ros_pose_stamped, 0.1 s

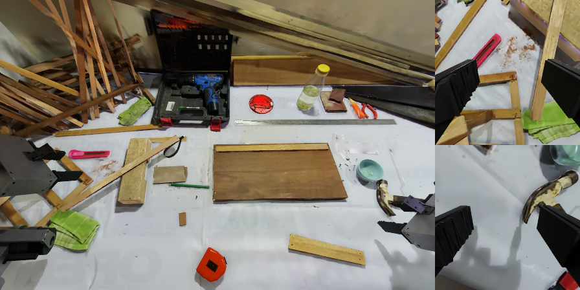R 336 -454 71, 21 2 -98, 61 -78 12, 72. L 451 438 132, 37 -14 -92, -66 -74 -15, 72. Camera 243 21 611, 50 1 -87, 1 -100 0
right_pose: {position: {x: 0.3356, y: -0.4542, z: 0.0710}, orientation: {x: 0.939, y: 0.328, z: 0.102, w: 0.027}}
right_gripper: {position: 0.0720}
left_pose: {position: {x: 0.4506, y: 0.4376, z: 0.1316}, orientation: {x: -0.910, y: 0.363, z: -0.202, w: 0.002}}
left_gripper: {position: 0.0720}

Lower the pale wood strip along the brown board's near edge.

right_pose: {position: {x: 0.3357, y: -0.4542, z: 0.0710}, orientation: {x: 0.939, y: 0.328, z: 0.102, w: 0.026}}
left_pose: {position: {x: 0.4279, y: 0.4325, z: 0.1152}, orientation: {x: -0.908, y: 0.389, z: -0.157, w: -0.008}}
